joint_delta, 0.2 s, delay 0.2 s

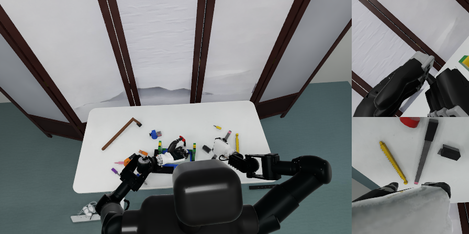R joints 101 -57 -35 125 -132 17 -19, 387 -224 158, 38 -38 -84, 50 85 -16, 44, tips -18 134 188, -13 187 188, -25 143 149, -46 148 144, -68 151 138. L joints -26 11 -53 -91 -51 36 17, 441 -13 184, 91 -35 23, -7 -66 -75, 15, tips 44 121 189, 45 178 194, 49 130 148, 69 134 140, 89 138 129. Camera -104 41 1182, 57 -2 -82, -4 -100 -1

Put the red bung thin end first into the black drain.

R500500500500500500500506t500500500i500500500 L579457470478290579415485i500500500m500500500
